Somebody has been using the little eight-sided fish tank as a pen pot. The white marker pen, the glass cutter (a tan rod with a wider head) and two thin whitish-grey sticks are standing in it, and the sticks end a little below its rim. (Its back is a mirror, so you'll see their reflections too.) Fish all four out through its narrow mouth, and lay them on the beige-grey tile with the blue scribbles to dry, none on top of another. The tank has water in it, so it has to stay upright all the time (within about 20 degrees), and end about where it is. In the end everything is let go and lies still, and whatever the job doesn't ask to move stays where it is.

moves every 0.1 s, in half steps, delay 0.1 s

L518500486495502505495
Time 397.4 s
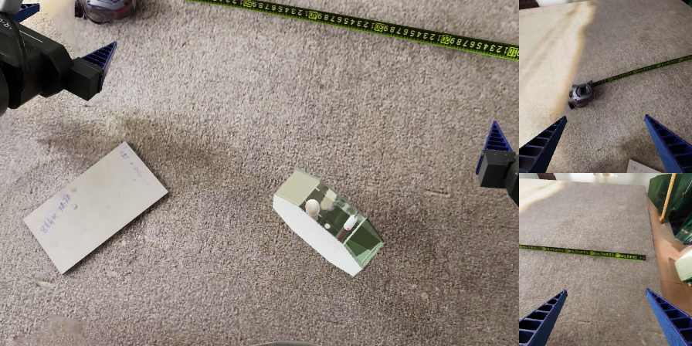C574 R579665311506558581600500493104e565661206 L449668342538559571589499454103e413653236

L537500472489502507495
L556494463489504509492
L560494461489506509494
L552494466493506507500
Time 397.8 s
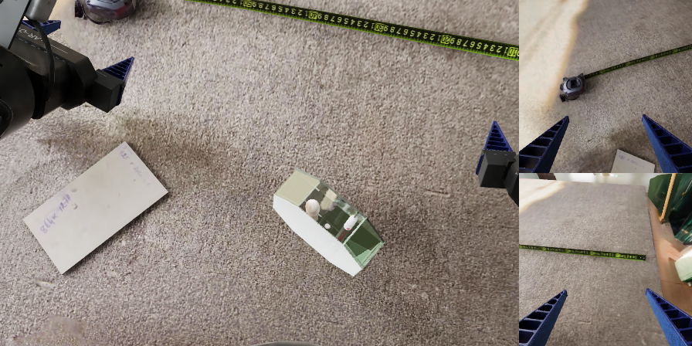C574 R579665311506558581600500493104e565661206 L457669336535566566588500453096e415653239

L550494466493504507494
L558496459491504507495
L551494468493504505500
L549498468493504505494
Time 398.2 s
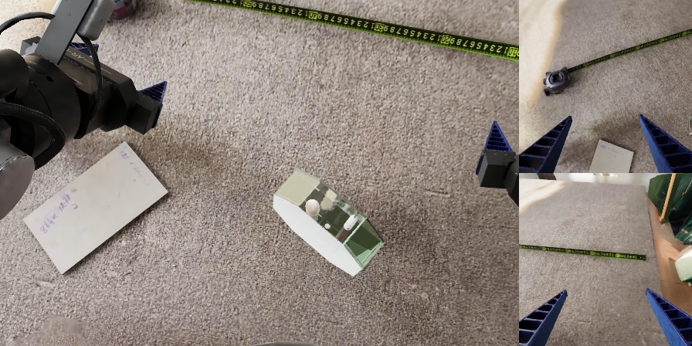C574 R579665311506558581600500493104e565661206 L467668329533572561587501451089e417654244

L556498461491504507494e501486544
L547496468493504505500e487480542
L543498471493504509494
L552502462489504509494
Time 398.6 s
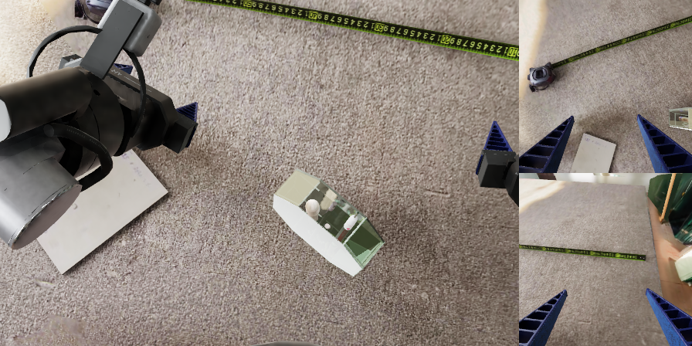C574 R579665311506558581600500493104e565661206 L476668322531577555587501450083e418651252

L543498473493506505500e503480544
L539498473493504505494e500472550
L546500466489504509495
L558502459487506510492
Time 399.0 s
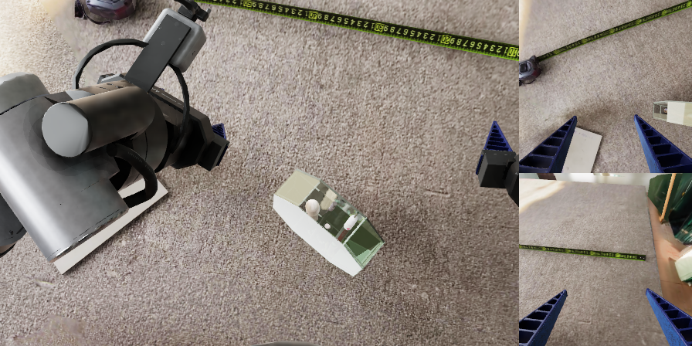C574 R579665311506558581600500493104e565661206 L485668315528583549586501448075e421647262

L552504464487506512494e505420594
L548504464487506514492e522424584
L547502468489506513494
L545504469489504511492
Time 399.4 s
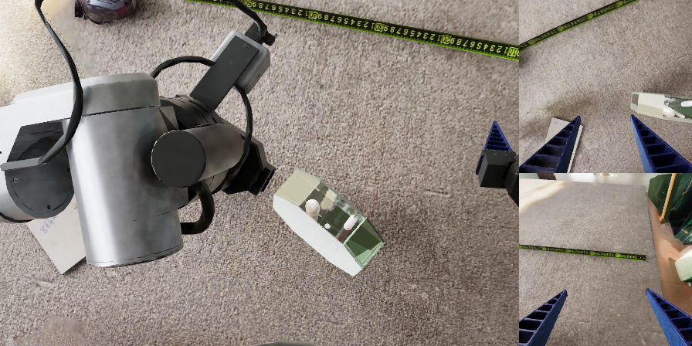C574 R579665311506558581600500493104e565661206 L496669307523589539584502446065e424633279

L545506471487504510494
L541506473487504512492
L539506473487504512494e552460534
L537506473487504512492
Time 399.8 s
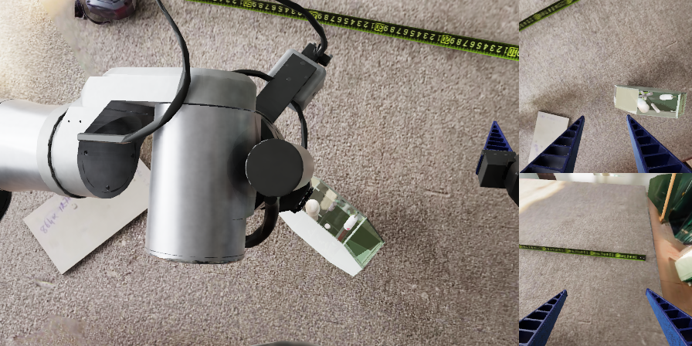C574 R579665311506558581600500493104e565661206 L505670300517594529582503443055e435626287

L535506476487504510494
L531506476487504510492e546470517
L530506478487502510494e544464517
L530504482487502510492
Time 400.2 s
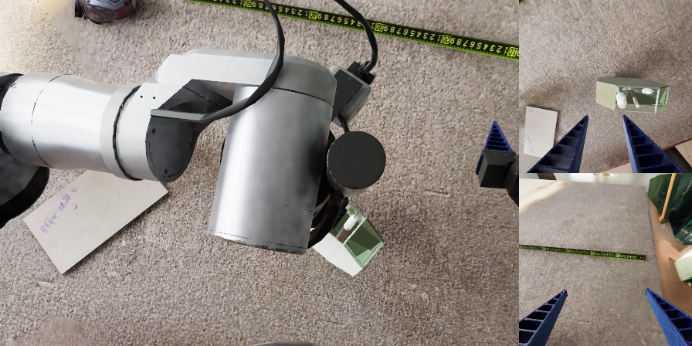C574 R579665311506558581600500493104e565661206 L512672294511598519580502440045e445621291

L528504483487502510494
L524504483487504512492
L522504483487504512494e539460509
L520504486487502510492e534452512
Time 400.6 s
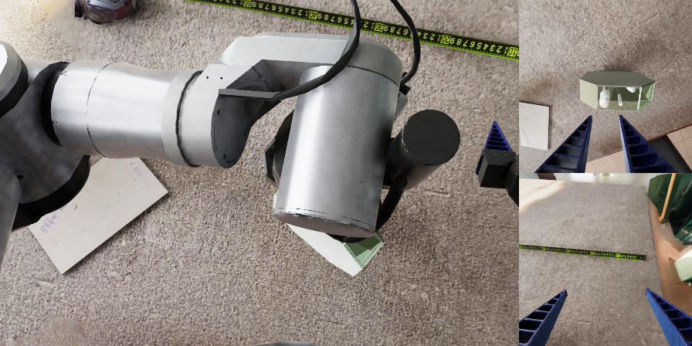C574 R579665311506558581600500493104e565661206 L518673290505600509578502438035e455617292

L515502494489502509494
L509502495493502507500
L507502495493502507494
L509502493491502507494e521462506
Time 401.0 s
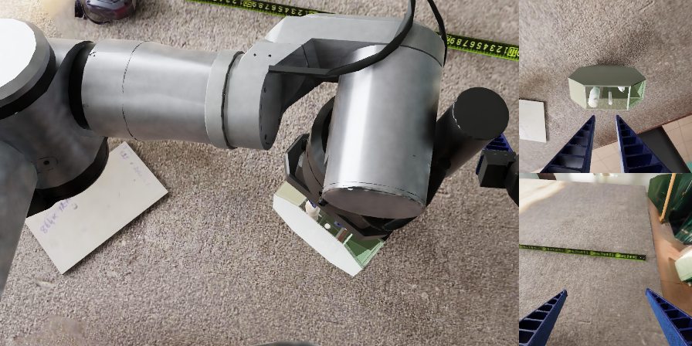C574 R579665311506558581600500493104e565661206 L521673288499600501577502437028e460611293

L509502495491500507500e519454506
L504500504493502509494
L507502495489502509495
L505502495493502505500
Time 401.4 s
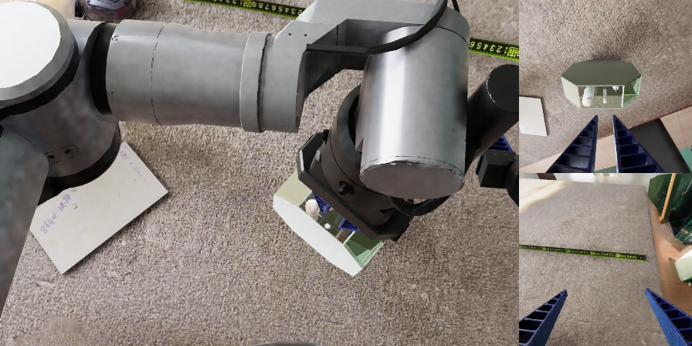C574 R579665311506558581600500493104e565661206 L523673286494600494576501435020e465605293

L504502498493502507494e518468500
L504500496489502509494e528462497
L503500506495500507500
hold
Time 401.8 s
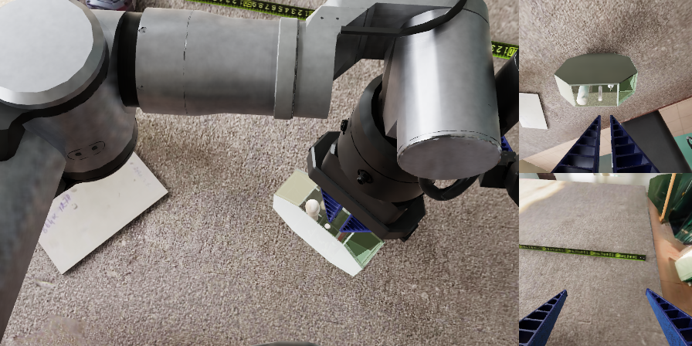C574 R579665311506558581600500493104e565661206 L524674285489599487575500434014e470601293

hold
hold
hold
L496510502
L493522505
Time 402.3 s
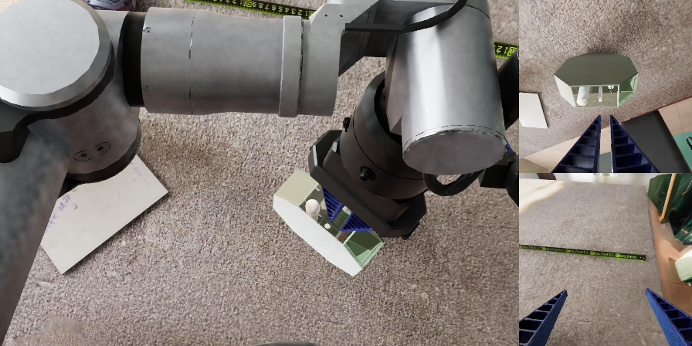C574 R579665311506558581600500493104e565661206 L524674286488598487575500434014e470601292

L491528505
L491526505e492492503
L494524503e496488502
L497520506
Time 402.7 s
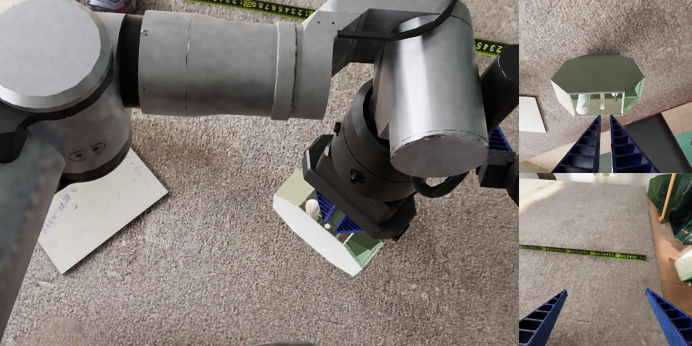C574 R579665311506558581600500493104e565661206 L522679286488598486575500434014e469602293

L498512502
L500512498
L498512498
L498512498
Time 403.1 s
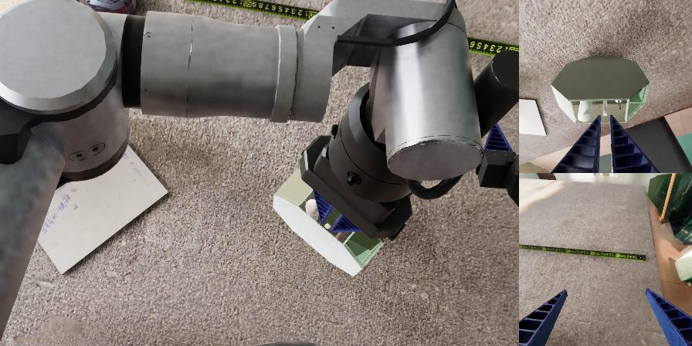C574 R579665311506558581600500493104e565661206 L522682287488598487575500434014e469602293

L498510498e498492502
L500512498e500490502
L498508502
L498508500
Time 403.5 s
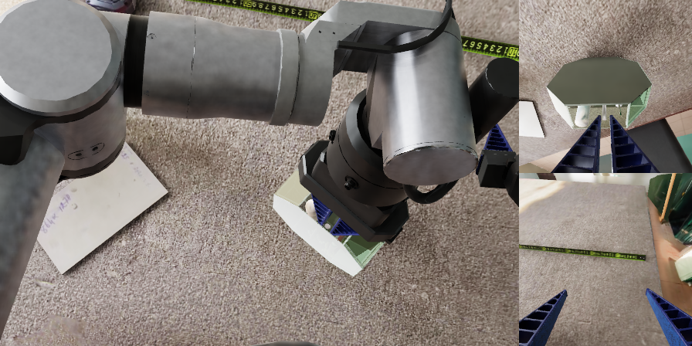C574 R579665311506558581600500493104e565661206 L522684286488598487575500434014e469601293

L500504500500498500487
L500502500500498500487
hold
hold
